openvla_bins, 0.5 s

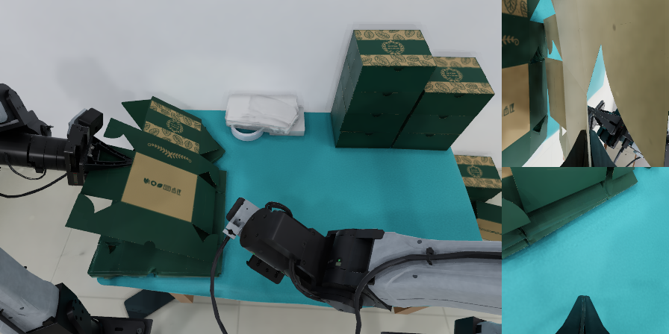R 15 125 563, -37 -4 93, 55 -82 18, 0. L -237 -10 567, 92 12 36, 36 -59 -72, 2. Camera 623, -3 -55 -83

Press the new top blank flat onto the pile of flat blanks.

128 128 128 127 127 128 0 128 128 128 128 128 128 0
